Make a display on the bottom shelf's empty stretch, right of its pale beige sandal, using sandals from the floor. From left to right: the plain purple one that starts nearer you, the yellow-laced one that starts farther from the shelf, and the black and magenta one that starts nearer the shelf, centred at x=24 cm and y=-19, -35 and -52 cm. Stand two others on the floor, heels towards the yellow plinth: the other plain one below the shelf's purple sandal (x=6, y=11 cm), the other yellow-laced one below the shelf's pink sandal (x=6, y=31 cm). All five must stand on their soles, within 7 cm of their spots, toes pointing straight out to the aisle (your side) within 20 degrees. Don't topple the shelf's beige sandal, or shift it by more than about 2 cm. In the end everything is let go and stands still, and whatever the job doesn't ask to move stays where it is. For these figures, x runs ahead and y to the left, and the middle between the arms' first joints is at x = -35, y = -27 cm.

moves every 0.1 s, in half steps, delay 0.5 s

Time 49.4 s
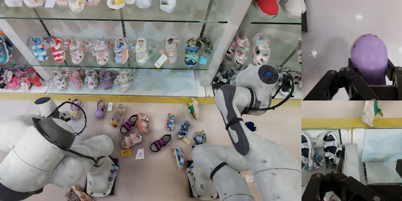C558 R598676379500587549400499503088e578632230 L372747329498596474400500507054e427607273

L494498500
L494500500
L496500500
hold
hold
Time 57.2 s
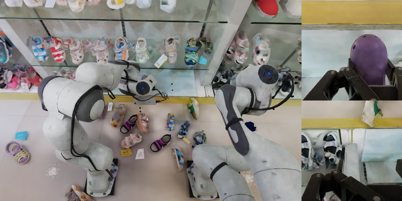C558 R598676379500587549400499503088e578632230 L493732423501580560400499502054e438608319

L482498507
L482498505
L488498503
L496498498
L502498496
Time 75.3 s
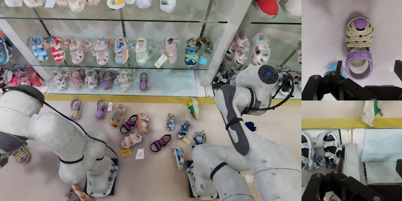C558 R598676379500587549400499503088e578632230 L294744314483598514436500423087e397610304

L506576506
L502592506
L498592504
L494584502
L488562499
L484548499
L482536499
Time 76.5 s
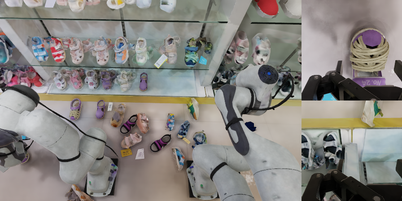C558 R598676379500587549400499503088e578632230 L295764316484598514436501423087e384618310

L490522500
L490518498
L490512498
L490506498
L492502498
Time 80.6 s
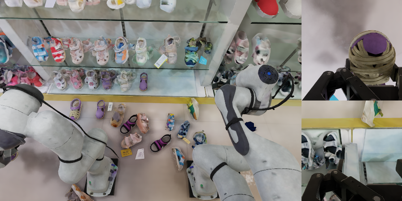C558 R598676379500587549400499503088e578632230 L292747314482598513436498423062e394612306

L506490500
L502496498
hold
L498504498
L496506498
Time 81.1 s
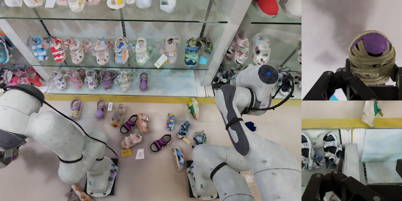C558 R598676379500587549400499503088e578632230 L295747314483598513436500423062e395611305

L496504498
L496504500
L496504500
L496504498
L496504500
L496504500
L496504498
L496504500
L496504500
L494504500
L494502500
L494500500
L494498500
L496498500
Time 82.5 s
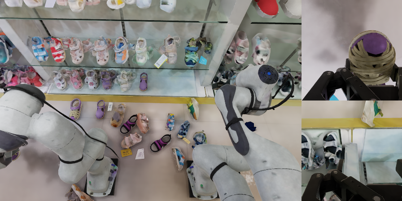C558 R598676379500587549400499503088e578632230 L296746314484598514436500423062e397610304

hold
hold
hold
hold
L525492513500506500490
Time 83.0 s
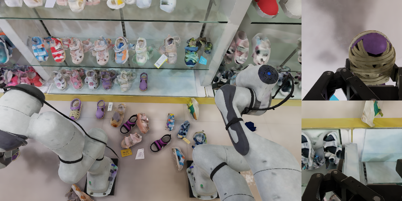C558 R598676379500587549400499503088e578632230 L295746314484598514436500423062e397610305

L549482528500512500490
L568474537500516500490
L588464546502518500490
L602454547504520502490
L610448547506520502490
L594456535506516502490
L594456537506514500490
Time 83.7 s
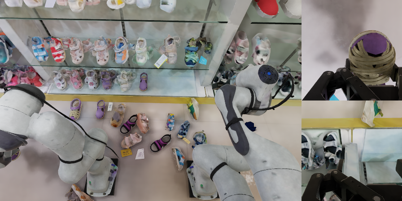C558 R598676379500587549400499503088e578632230 L296747315484598513435499424062e397610305

L596458539504516500490
L604458547504518498490
L590462540504514500490
L592460540504514498490
L596460539502514498490
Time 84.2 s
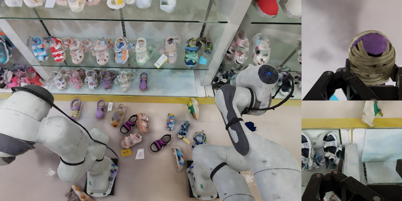C558 R598676379500587549400499503088e578632230 L309742323486598514425499434062e408606300

L604458543502516498490
L588462536502512500490
L592462534502512500490
L596462533500514498490
L604460537498514498490
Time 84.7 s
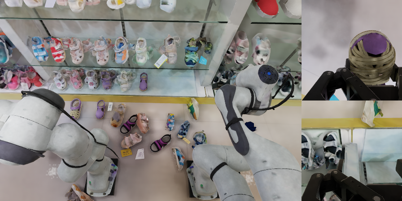C558 R598676379500587549400499503088e578632230 L321737330488598515419499441062e419604294

L588464532500512498490
L590464532500510500490
L592464530498512500490
L602462533496512498490
L585468526498510500490
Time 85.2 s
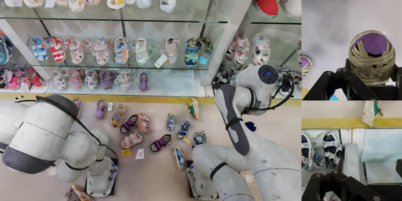C558 R598676379500587549400499503088e578632230 L334732337491599514414500448062e431604288

L585466526498508500490
L589468524498508500490
L599466527496510500490
L583472522498508502490
L585470524498508502490
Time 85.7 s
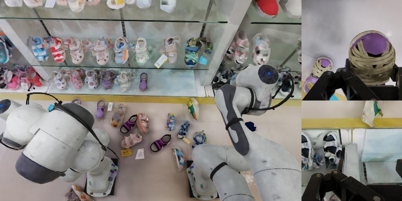C558 R598676379500587549400499503088e578632230 L348727344494599513411501455062e441606283

L589472524498508500490
L599470527498508500490
L583474522
L587474524502506500490
L593474523502506500490
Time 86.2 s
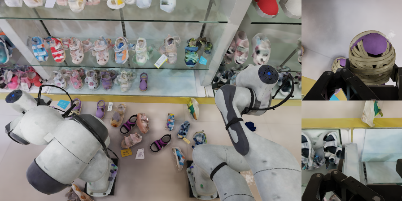C558 R598676379500587549400499503088e578632230 L361723350496599510408500460062e449609276

L603474527502506498490
L587478520
L587478520504504500490
L591480520506504500490
L601478523506504500490
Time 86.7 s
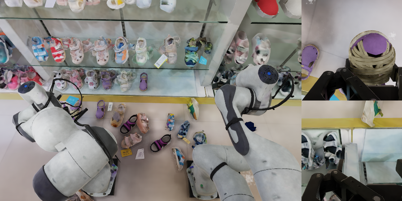C558 R598676379500587549400499503088e578632230 L373718355496600507406499465062e455612270

L585482516506504500490
L587482514506504500490
L589484514506502500490e527546445
L599484517508502500490e525546445
L583488510506502500490
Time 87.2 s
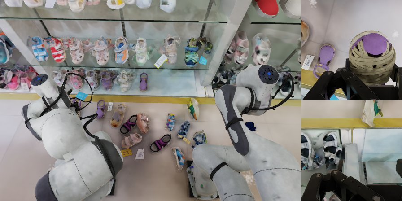C558 R598676379500587549400499503088e578632230 L387715361497600506405499468062e457616263

L583486510508502502490
L587486512508502502490
L597486515510502502490
L580490508508502500490
L582488508510502500490
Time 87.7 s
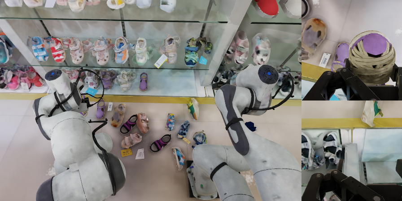C558 R598676379500587549400499503088e578632230 L400712366497600508404500471062e458619257

L585488510510502500490
L595488513512502501490
L577490510510500502490
L579488514512500501490
L579488518514500501490
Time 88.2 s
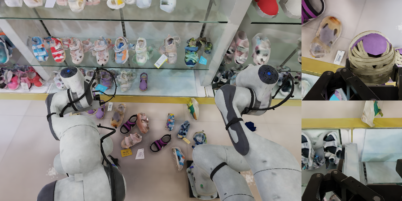C558 R598676379500587549400499503088e578632230 L416710371496599511404499473062e458623251

L589490524516502501490
L573492518514500501490
L575494520514500501490
L577494522514500501490
L587496528514500501490
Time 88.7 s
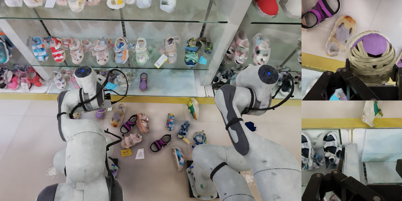C558 R598676379500587549400499503088e578632230 L430709374495599514403499475062e456626247

L571498523512500499490
L575502524512500499490
L581506528510500498490
L592510532510502498490
L577510526508502496490e513488521
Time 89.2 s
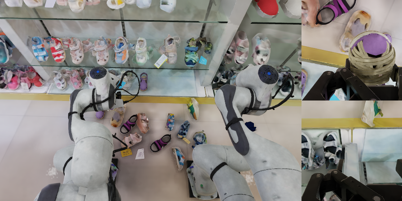C558 R598676379500587549400499503088e578632230 L445708378493598521403498476062e455627245

L579514528508500496490e515486527
L582516532508500496490
L588516538510500498490
L570514533506498498490
L570516537506498498490
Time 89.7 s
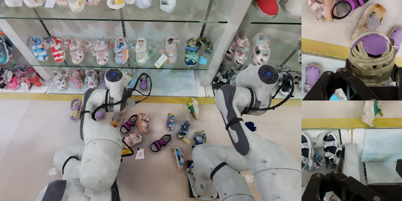C558 R598676379500587549400499503088e578632230 L458708382491596528403498477062e456627245

L570516541506498496490
L580518546508498496490
L566516537506498496490
L568516539506498496490
L570516543508500498490
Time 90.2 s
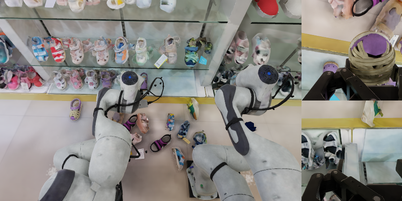C558 R598676379500587549400499503088e578632230 L472709385491594533402498479062e458625248

L578518548508500498490
L562516539506498498490
L564516543506498498490
L564514547508500500490
L575516552510500500490
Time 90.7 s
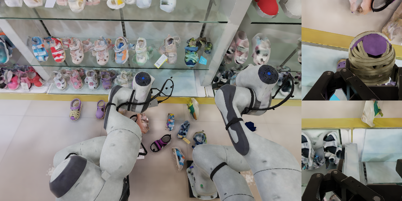C558 R598676379500587549400499503088e578632230 L487712391491592537402498480062e463623256

L556514543508500500490
L556512547510500502490
L559512553512500501490
L567514559512500503490
L552512550510500504490
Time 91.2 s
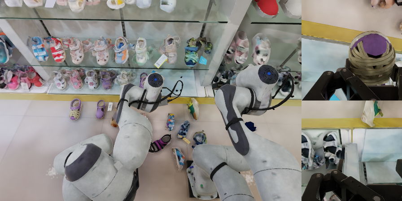C558 R598676379500587549400499503088e578632230 L501715397491590542402500481062e469623263

L551512554512500503490
L551512560514500505490
L557514565516498505490
L541512558514498507490
L533522566518496509490
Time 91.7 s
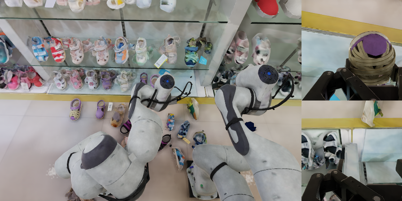C558 R598676379500587549400499503088e578632230 L515717404492588547402501482062e477625269

L528532577523496511490
L526542583525496511490
L516540573523496511490
L501542568521496511490
L493542560518496509490
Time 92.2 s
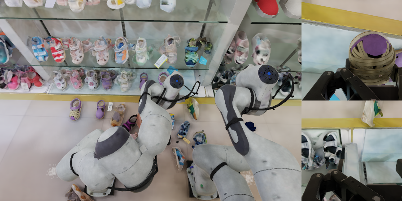C558 R598676379500587549400499503088e578632230 L528719411495586551401503485062e484629277

L489540555516496507490
L486536551514496505490
L484532547514496505490
L484526543512494503490
L486524539512494503490
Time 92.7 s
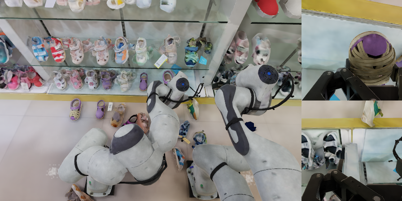C558 R598676379500587549400499503088e578632230 L534725420493581558401502485062e492637282

L486522537510496504490
L486522535510496504490
L486524535510496502490
L484520533510496502490
L483516529510496502490
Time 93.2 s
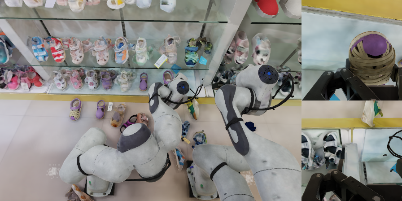C558 R598676379500587549400499503088e578632230 L535730425491578562401500486062e497642285

L483512525508496502490
L483508523508496502490
L483508523506496502490
L483508523506496502490
L483508521506496504490
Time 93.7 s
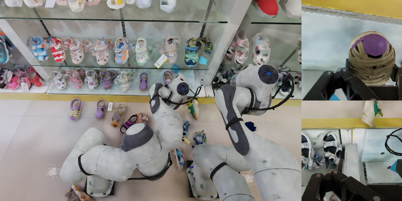C558 R598676379500587549400499503088e578632230 L535733427491577563401500485062e498645286

L489506515506498504490
L496502508
hold
L502496498
L500496496
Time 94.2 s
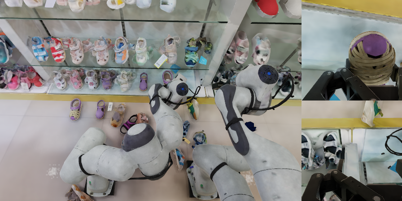C558 R598676379500587549400499503088e578632230 L534734429490576564401501484062e499646286

L498496496
L498496496
L498496496
L498496494
L498498494
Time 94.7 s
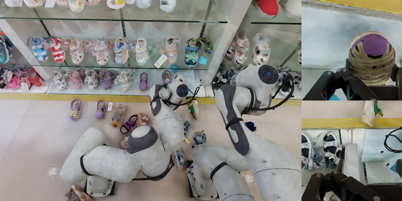C558 R598676379500587549400499503088e578632230 L533735431489574567401499484062e501650286

L498500492
L500500492
L500500492
L500500492
L498502492
L496502494
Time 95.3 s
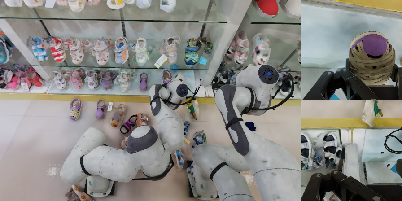C558 R598676379500587549400499503088e578632230 L533734431489573567401500484062e501650286

L496502494
L496502496
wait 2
L499524520506500502490
L502544540514500503490
L502552548516500503490
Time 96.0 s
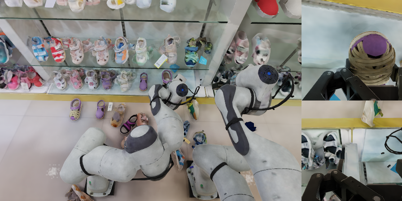C558 R598676379500587549400499503088e578632230 L533734430489574566401500483062e501649286

L501562558526500505490
L501562562530498507490
L505558558532498506490
L509550552530500505490
L510550544524500505490
L510552538520500503490
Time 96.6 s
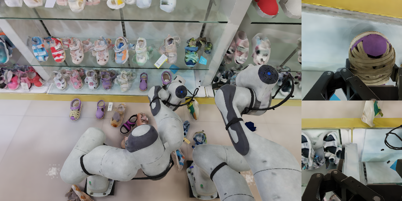C558 R598676379500587549400499503088e578632230 L532738431489573567401500484062e502651287

L512552531514500501490
L513554529512498499490
L513558527512498499490
L513562527510498500490
L513564525510500500490
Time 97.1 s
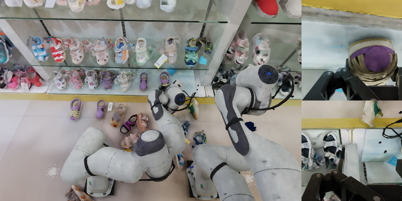C558 R598676379500587549400499503088e578632230 L531743436487563576401499484062e506663287

L513564525510498498490
L513564525508498498490
L513564525506498498490
L513564523
L513564523
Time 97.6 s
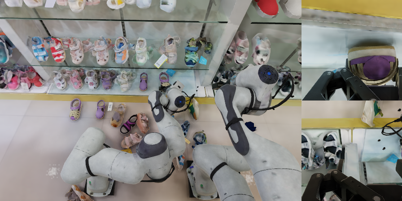C558 R598676379500587549400499503088e578632230 L531744438486560579401498484062e508668286

L511564523
L511564523
L511564523
L507532512
L500498500500500496490
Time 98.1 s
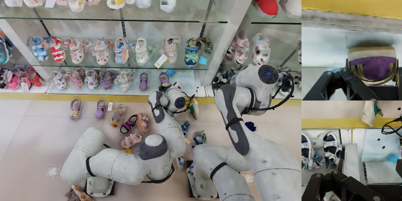C558 R598676379500587549400499503088e578632230 L531744438486558580401499484062e508670286

L500500500500500496526
L500500500500500498526
L498502500500500498526
L498504500500500500520
L496504500500500500508
L496506500
L496506500
L496506500
L496506500
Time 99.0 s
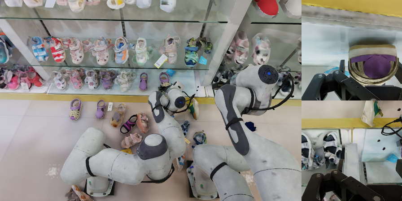C558 R598676379500587549400499503088e578632230 L532743438487559580401500484084e508669286

L498506500
L500504502
hold
hold
hold
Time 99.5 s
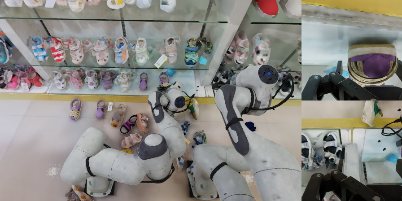C558 R598676379500587549400499503088e578632230 L531743438487559580401501483087e508669286

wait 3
R502500500 L503478482
R504500500 L506458462
R506500500 L507444448
R510500500 L505432432
R516498497 L500430420
R520498497 L496428414494498500500
R520498497 L493448430492496498500
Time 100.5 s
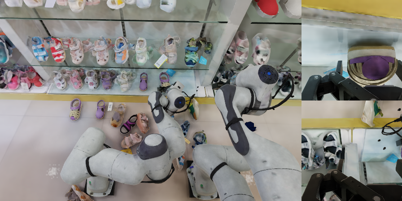C558 R598676379500587549400499503088e578632230 L532743438487559580401500484087e507669284

R526498497 L478458427490500498500
R530498497 L466464426486506499500
R536496496 L458462416484510501500
R532496496 L465472430486508499500
R534496496 L454482424482512499500
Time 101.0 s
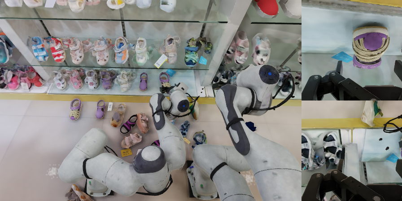C558 R598676379500587549400498503088e578632230 L535732429488555582401500486087e505667274

R536498496 L444490423480514499500
R542498496 L432492419478518499500
R536500496 L445498433480514497500
R540500496 L440508429474518497500
R542500496 L438516427472520497500
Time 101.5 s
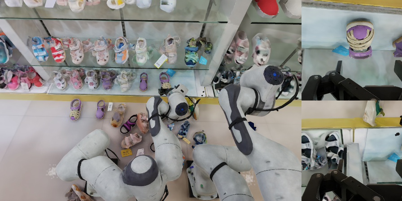C558 R601675379499587549400498503088e578632229 L532722417492557582400500490087e497657262

R546500496 L430518421468524498500
R540500496 L445520433472518497500
R544500496 L442530429466522498500
R548500496 L442538427464524500500
R550498496 L438538429464528502500
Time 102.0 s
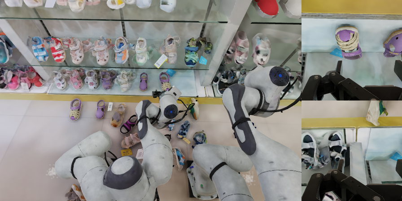C558 R606675378499587550400498503088e578632229 L522718407499562579400499499087e486642258

R556498493 L434548427460530504500
R562498493 L432558425458534506500
R554500493 L447558435462530506500
R558500493 L447564435458532508500
R560500493496498496500 L445566435457532512500
